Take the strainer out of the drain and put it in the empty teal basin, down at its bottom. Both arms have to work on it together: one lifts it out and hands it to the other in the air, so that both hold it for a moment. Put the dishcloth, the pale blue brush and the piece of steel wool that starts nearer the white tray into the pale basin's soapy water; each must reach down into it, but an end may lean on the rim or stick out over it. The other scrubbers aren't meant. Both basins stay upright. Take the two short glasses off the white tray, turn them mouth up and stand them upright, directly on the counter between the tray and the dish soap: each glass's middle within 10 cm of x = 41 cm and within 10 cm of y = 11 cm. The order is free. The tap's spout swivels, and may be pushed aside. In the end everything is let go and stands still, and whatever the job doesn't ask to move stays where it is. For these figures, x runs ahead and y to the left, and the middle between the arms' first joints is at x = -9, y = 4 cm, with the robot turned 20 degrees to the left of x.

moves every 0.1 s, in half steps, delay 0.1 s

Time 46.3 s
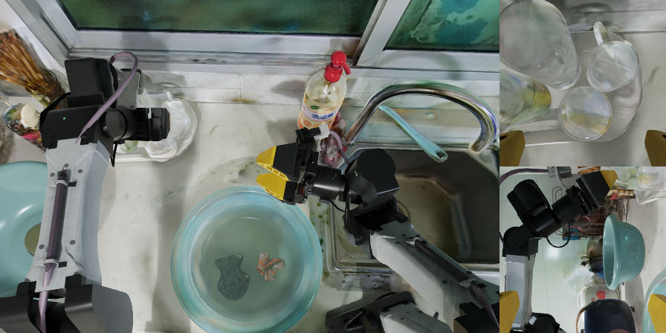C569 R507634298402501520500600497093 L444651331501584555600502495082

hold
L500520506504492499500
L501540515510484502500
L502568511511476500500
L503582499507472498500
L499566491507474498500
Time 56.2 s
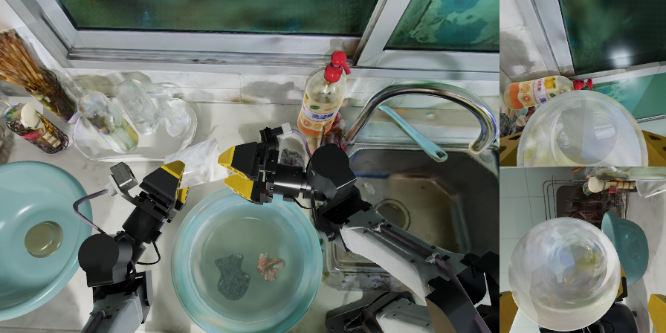C569 R491637298401503517502600495093 L472635298552491585508401485066

R461476520505506504500
R475478516505506504500
R483478513505504504500
R488478510505502504500
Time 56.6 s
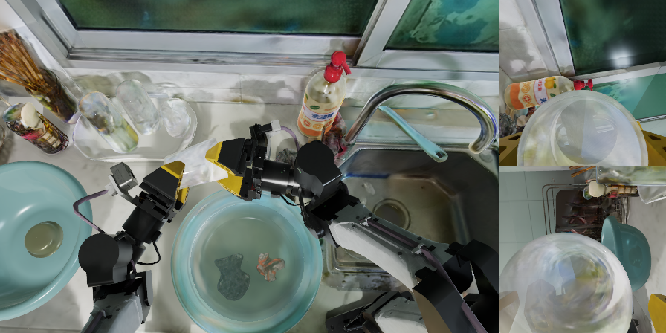C569 R485636300402503519503600496093 L472635298552491585508401485066

R488478509505502504500
R487478508505502504495
R487478506505502504495
R490482505503500503490
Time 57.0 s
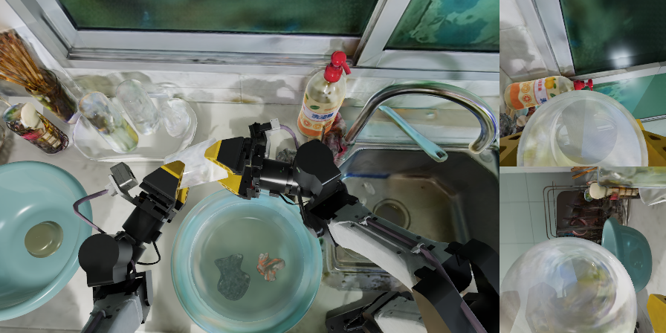C569 R485636301402503520502600496090 L472635298552491585508401485066

R495488502501500503490
R497494501501500503490
R498498499499500502490
R500498500499500502490
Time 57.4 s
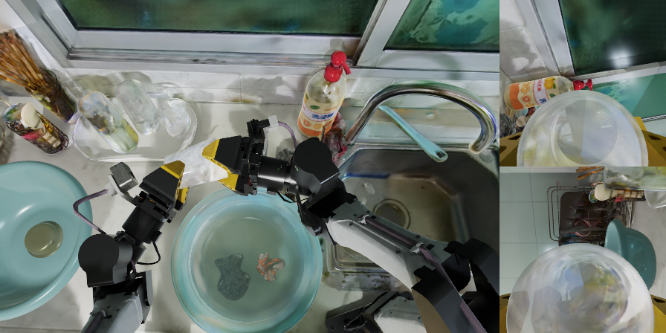C569 R484634301402501520501600498077 L472635298551491585508402484066

R501498498499500502490
R501498498499500502495
R501498498498500499495
R501498498498500499495
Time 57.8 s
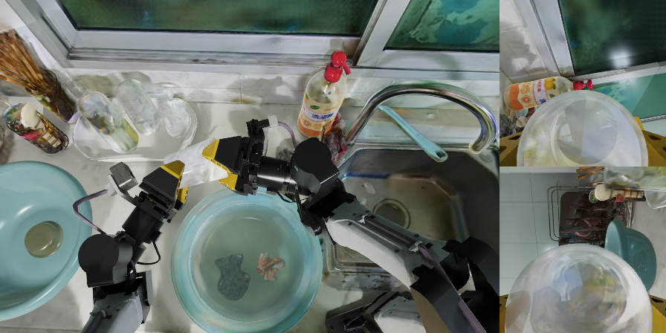C569 R484634301402501520501600498076 L472635298551490585508402484066

R501498498500500500505
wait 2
L500500500500500500519
L500500500500500500519
R501496498 L500500500499500502512
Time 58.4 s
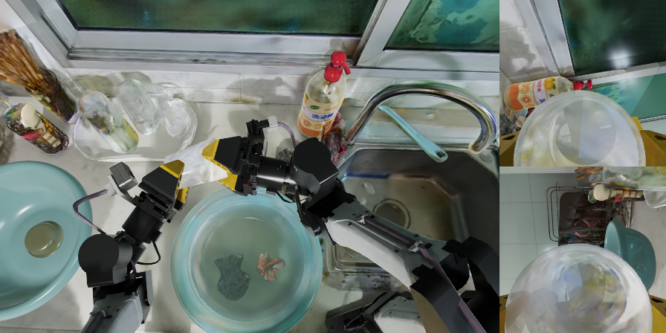C569 R483634301402502520501600497076 L472635298551490585508402484078

R503494499
R503494499
R503494499
R521494506 L477498492
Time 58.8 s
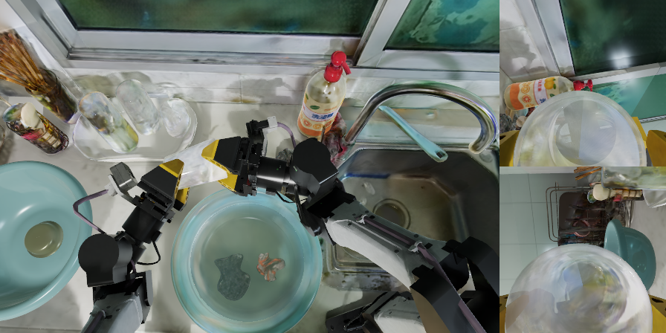C569 R483635301402502520501600497076 L472635298551491585507401485084

R542496513 L453498483
R549502524507498486500 L447500470494506500500
R549510528512496472500 L450504461486512497500
R532504531529490461500 L487504453479524493508
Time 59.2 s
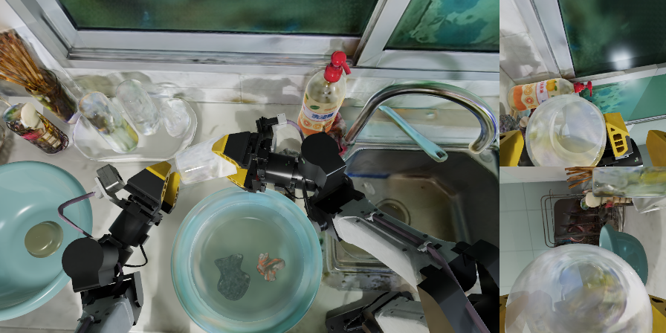C569 R489639305403510522508599490076 L466634296552492585508401486084

R520480539547484458500 L516506450474530490508
R516468544559480455500 L526506458477528492506
R516472550563478455500 L518498468485522495500
R517484559560480452500 L506498483492512497500
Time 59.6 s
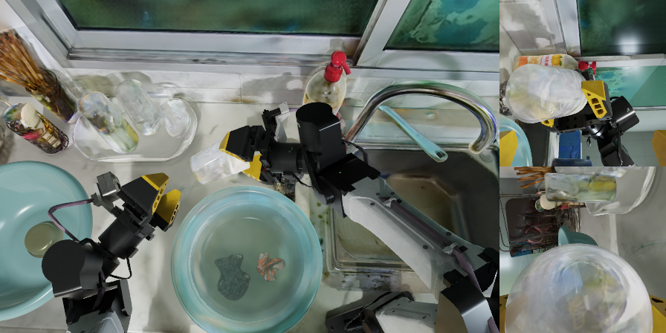C569 R493643309409536518536593495076 L468635289562500578503400498093

R517506566556482446500 L496496492496506499500
R520522569550484444500 L492494499
R521526571547486440500 L489494502
R519524571545486440500 L488492504
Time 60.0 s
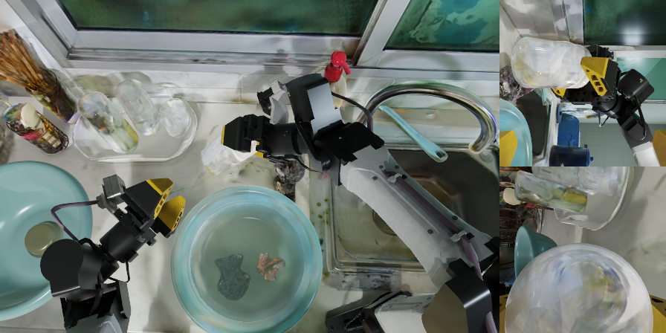C569 R496644316421559520562577515076 L470636287566502575502400501093

R519524571543486439500 L488492504
R518530568541484440500 L490494503
R520536567537484439500 L495498502
R529550574533486438500
